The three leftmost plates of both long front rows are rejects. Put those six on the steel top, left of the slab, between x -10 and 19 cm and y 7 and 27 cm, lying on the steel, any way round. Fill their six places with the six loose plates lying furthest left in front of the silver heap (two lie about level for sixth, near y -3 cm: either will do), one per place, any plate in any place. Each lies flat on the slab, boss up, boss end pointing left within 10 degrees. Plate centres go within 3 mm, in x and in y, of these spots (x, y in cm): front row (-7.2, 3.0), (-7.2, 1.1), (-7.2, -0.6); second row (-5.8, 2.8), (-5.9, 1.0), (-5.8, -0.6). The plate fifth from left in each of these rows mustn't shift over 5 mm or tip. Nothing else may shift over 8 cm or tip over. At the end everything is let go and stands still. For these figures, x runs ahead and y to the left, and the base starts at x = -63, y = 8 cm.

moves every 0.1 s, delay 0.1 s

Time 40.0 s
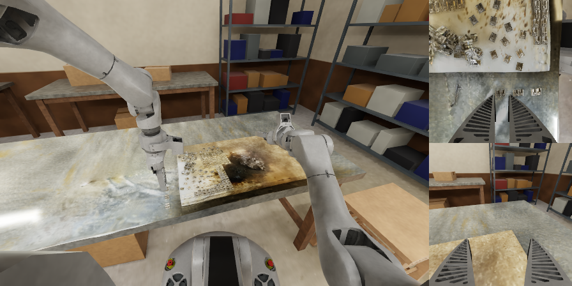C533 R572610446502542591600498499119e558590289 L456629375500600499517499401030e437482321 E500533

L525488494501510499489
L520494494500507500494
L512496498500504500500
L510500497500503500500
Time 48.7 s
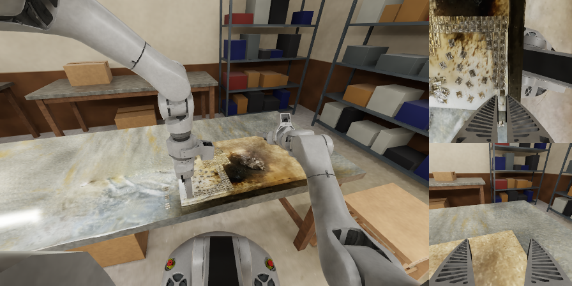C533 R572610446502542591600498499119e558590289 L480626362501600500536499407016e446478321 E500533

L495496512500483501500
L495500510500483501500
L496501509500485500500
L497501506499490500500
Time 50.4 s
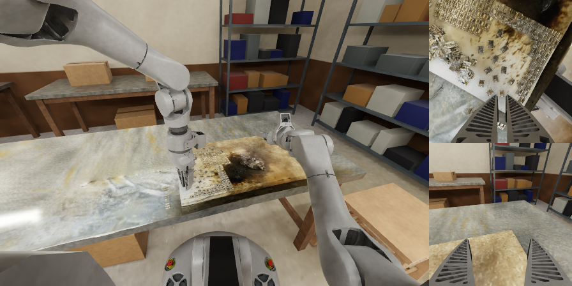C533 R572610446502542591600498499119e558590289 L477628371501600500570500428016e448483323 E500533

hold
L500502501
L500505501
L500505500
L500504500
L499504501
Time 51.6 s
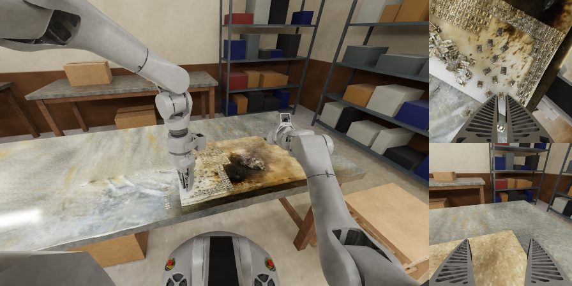C533 R572610446502542591600498499119e558590289 L477630371501600500570499429012e448484324 E500533

hold
hold
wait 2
L500494500
L500489500
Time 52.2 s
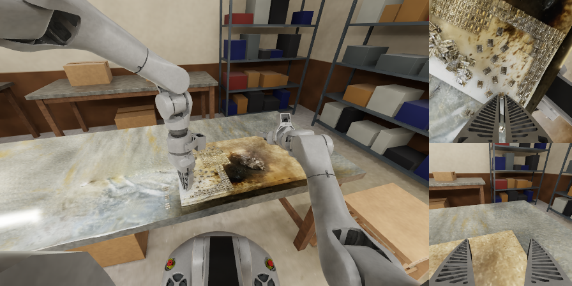C533 R572610446502542591600498499119e558590289 L477630371501600500570499429008e448483324 E500533

L502488496500507501500
L504490492500515500500
L505494489499518500500
L506496490499517500500
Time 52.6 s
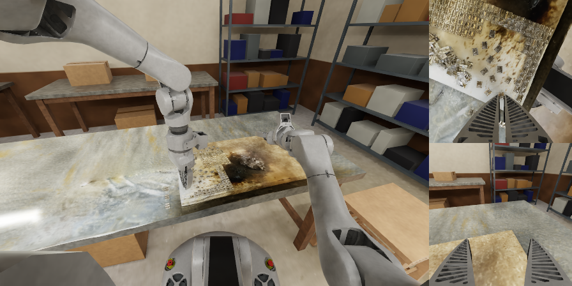C533 R572610446502542591600498499119e558590289 L477626369500600500557500418008e447481322 E500533

L506498491500517500500
L506499491500515499500
L505499493499510499500
L503501494500508500500
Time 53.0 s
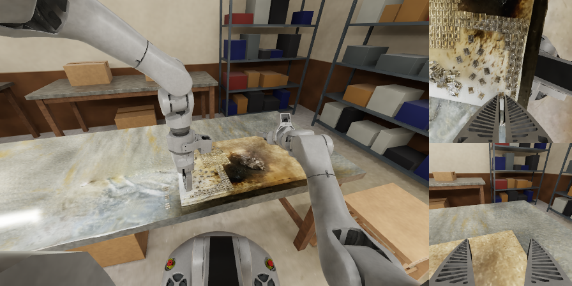C533 R572610446502542591600498499119e558590289 L479626366501600500540500408008e447479322 E500533

L502503495500509500500
L502504494500510500500
L502503494500509500500
L502501495499505500500
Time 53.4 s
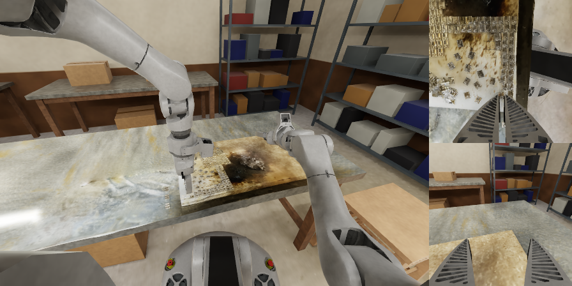C533 R572610446502542591600498499119e558590289 L479628365500600500528500404008e447479321 E500533

L501499498
hold
hold
hold
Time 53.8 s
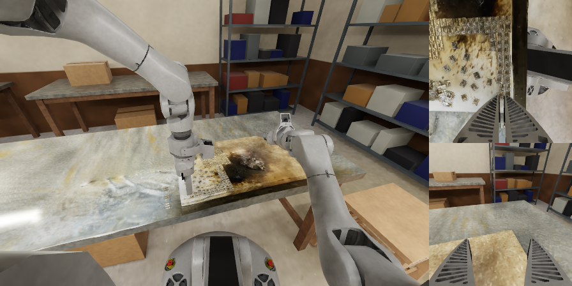C533 R572610446502542591600498499119e558590289 L480628364500600499526499404008e447479321 E500533

hold
L500500500
L500502500
L500502500
L499502500
L499502500
L500503500
L500503500
L500502500
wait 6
L500500500500500500512
L500499500500500500512
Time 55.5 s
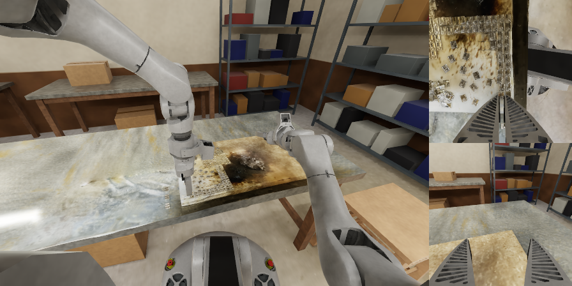C533 R572610446502542591600498499119e558590289 L480629364500600499526499404013e447479322 E500533

L500499500500500500507
hold
L500496500
L500493500
L500490505500493500500
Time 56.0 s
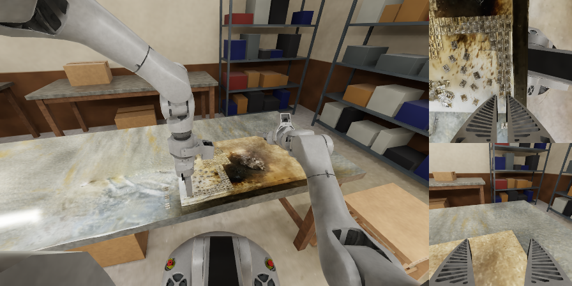C533 R572610446502542591600498499119e558590289 L480628365500600500526500404018e448479322 E500533

L500489510500486500500
L500492515500483500500
L500497513500483500500
L500500513500483500500
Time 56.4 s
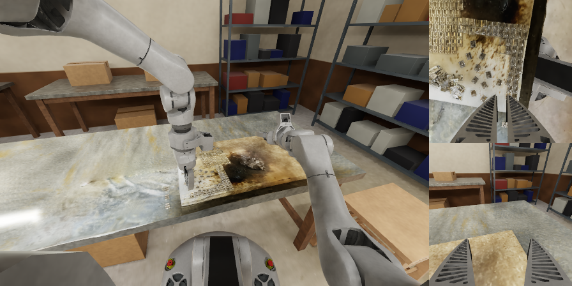C533 R572610446502542591600498499119e558590289 L480625370501600500547500412018e449480322 E500533

L500501512499483500500
L500502511499484500500
L500503510500486501500
L500503507500490501500
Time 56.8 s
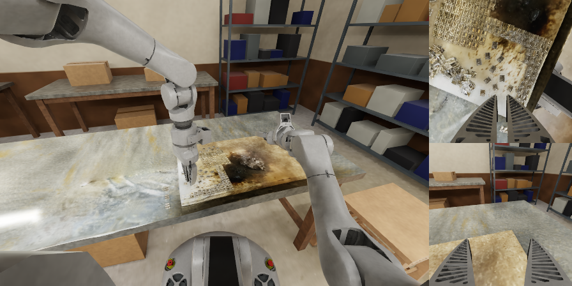C533 R572610446502542591600498499119e558590289 L481625376501600501565500424018e451483324 E500533

L500504504499492500500
L500505502499493500500
L499505502499494500500
L500505502499494500500
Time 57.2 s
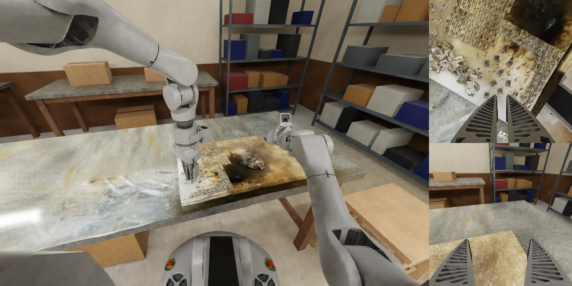C533 R572610446502542591600498499119e558590289 L481626378501600501572500431018e454486325 E500533

L500505503499493500500
L500504501499495500500
L499502499
L500501497
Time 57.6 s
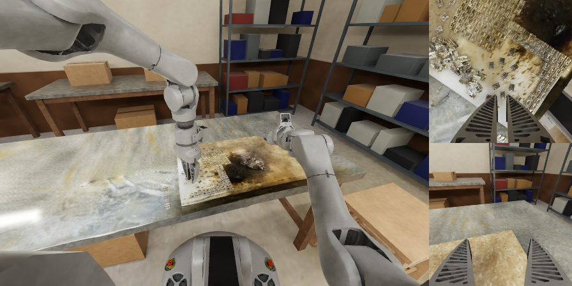C533 R572610446502542591600498499119e558590289 L481627380501600501577500436018e455488326 E500533

L500501497
L500501497
L500500497e504498499
L500500498
L503498501
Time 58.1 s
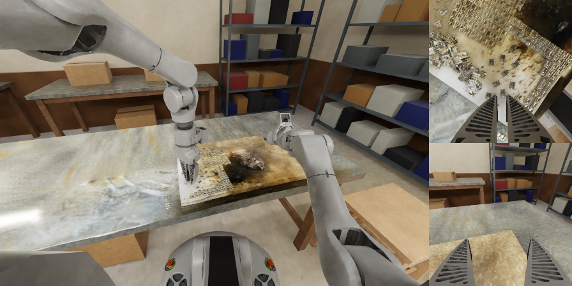C533 R572610446502542591600498499119e558590289 L480628379500600500577500436018e455488326 E500533

L502499500
hold
hold
hold
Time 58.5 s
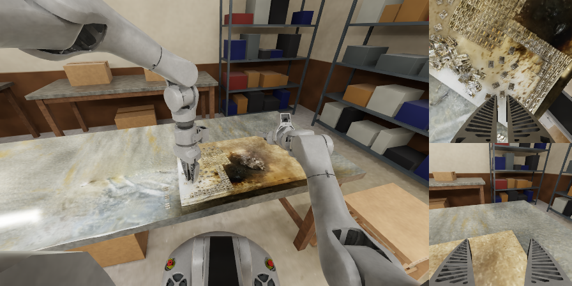C533 R572610446502542591600498499119e558590289 L481627379501600500577500436018e456488326 E500533

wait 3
L500503500
L500505500
L500505500
L500505500
L499505501
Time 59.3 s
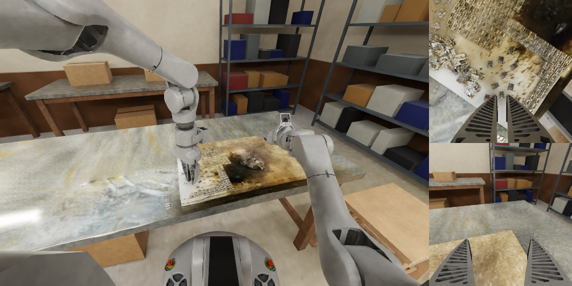C533 R572610446502542591600498499119e558590289 L481629379501600500577499436018e456488326 E500533

L499504501
L498503501
L498502501
L498501501
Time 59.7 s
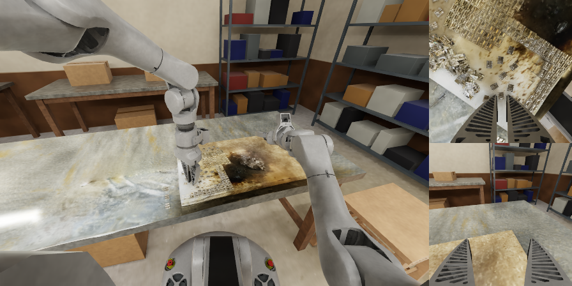C533 R572610446502542591600498499119e558590289 L481630379501600500577499436018e456489326 E500533

L498501501
L498501501
L498501501
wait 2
L500500500500500500490
L500500500500500500490
L500500500500500500495
hold
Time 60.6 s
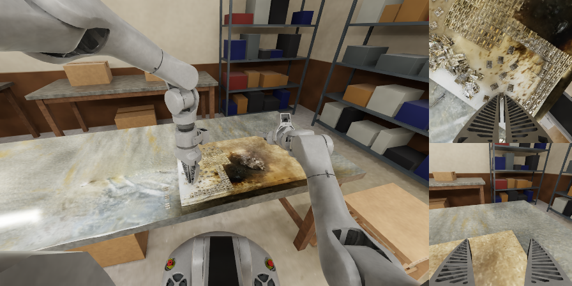C533 R572610446502542591600498499119e558590289 L481630379501600500577499436009e456488326 E500533

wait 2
L500495500
L500489500
L499486493501507501500
L498487484500514500500
L499491481500517499500
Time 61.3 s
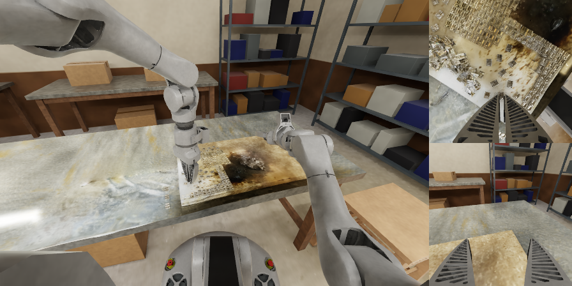C533 R572610446502542591600498499119e558590289 L480626376500600500570500429009e454485325 E500533

L498494481500517499500
L499497481500517499500
L499498481500516499500
L499499481500515500500
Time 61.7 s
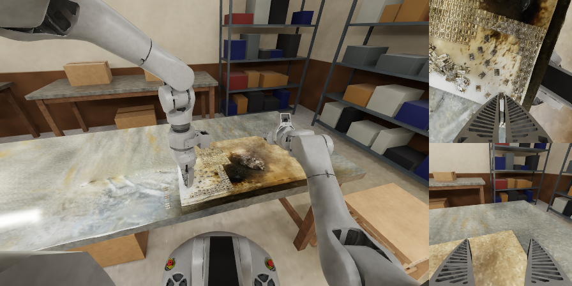C533 R572610446502542591600498499119e558590289 L478626368500600500551500414009e448480322 E500533

L498500484500513500500
L499500487500511500500
L499501490500508499500
L499502492500506499500
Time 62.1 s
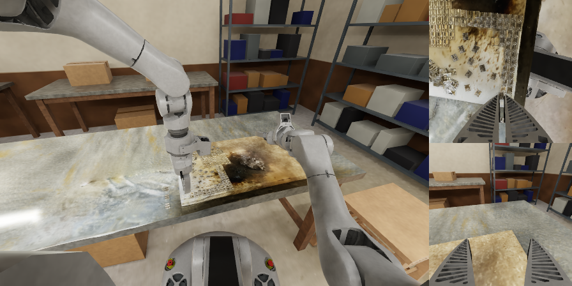C533 R572610446502542591600498499119e558590289 L478626363500600500537500407009e446478320 E500533

L499502493500505500500
L500502493500505500500
L500502493500506500500
L499502493499506500500
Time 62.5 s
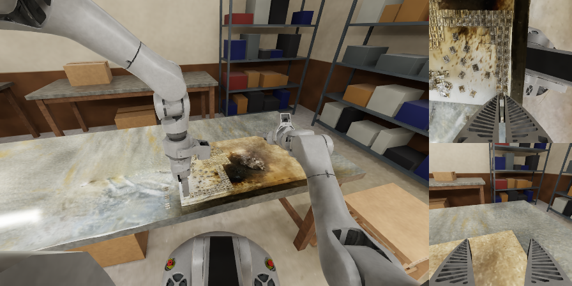C533 R572610446502542591600498499119e558590289 L477628361500600500530500405009e444477320 E500533

L500501495499504500500
L500500498
hold
hold
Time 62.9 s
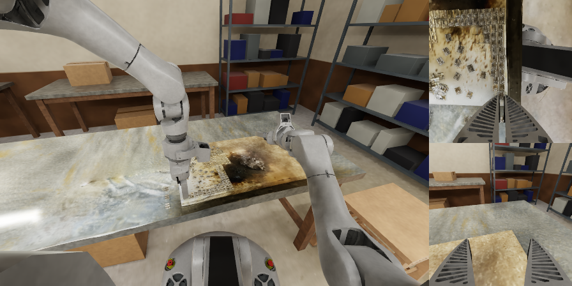C533 R572610446502542591600498499119e558590289 L477628360500600499527499404009e444477320 E500533

hold
L500501499
L500504499
L500504499
L500503499
L500502499
L500502500
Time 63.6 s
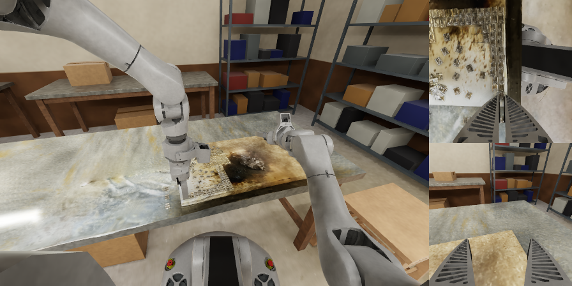C533 R572610446502542591600498499119e558590289 L477629360500600500527500404008e444477320 E500533

L500502499
hold
hold
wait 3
L500500500500500500509
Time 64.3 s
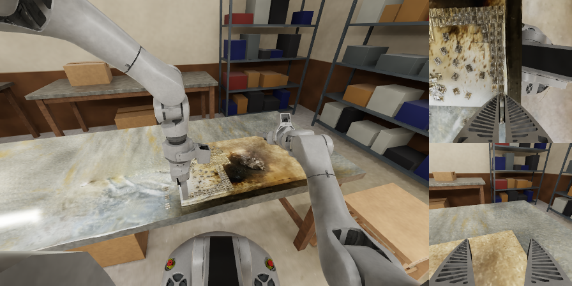C533 R572610446502542591600498499119e558590289 L477629360500600500526499404008e444478320 E500533

L500500500500500500509
L500500500500500500507
hold
L500495500
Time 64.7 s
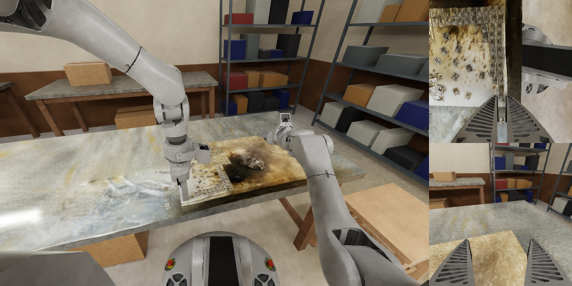C533 R572610446502542591600498499119e558590289 L477629360500600500526499404016e444477320 E500533

L500491500
L498488510500506500500
L495488519500513500500
L494492525501515500500
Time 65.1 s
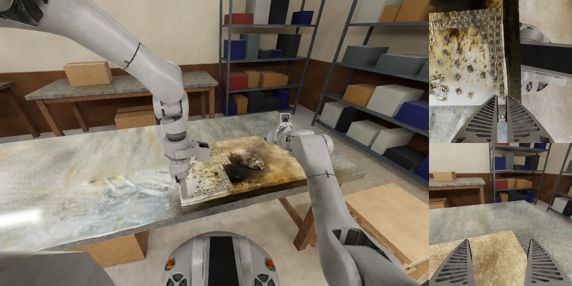C533 R572610446502542591600498499119e558590289 L476626363500600499517499401016e444477320 E500533

L495495524501515499500
L496497522501514499500
L497499519500512500500
L498500516500510500500
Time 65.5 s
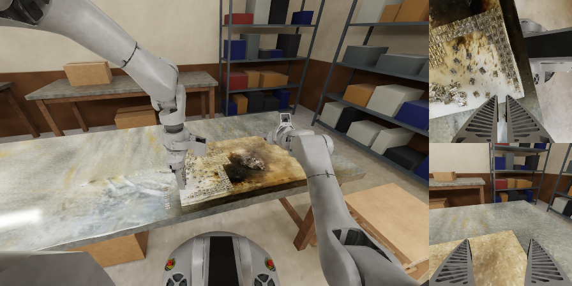C533 R572610446502542591600498499119e558590289 L473625371500600500497500400016e445477320 E500533

L498502512500508500500
L498502509500506500500
L498503507500504500500
L498502507500504500500
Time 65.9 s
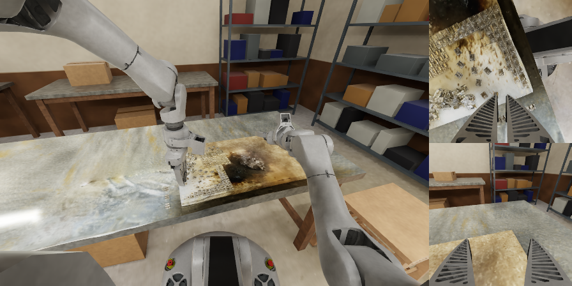C533 R572610446502542591600498499119e558590289 L473626375500600500488500401016e446479321 E500533

L498502507500504500500
L498502507500504500500
L498502506500504500500
L499501504
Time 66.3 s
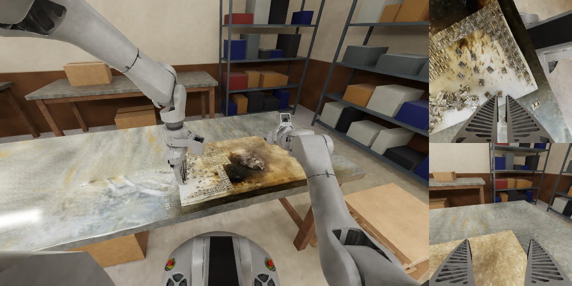C533 R572610446502542591600498499119e558590289 L472627377500600500482500402016e447481322 E500533

hold
hold
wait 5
L500503500
L500505501
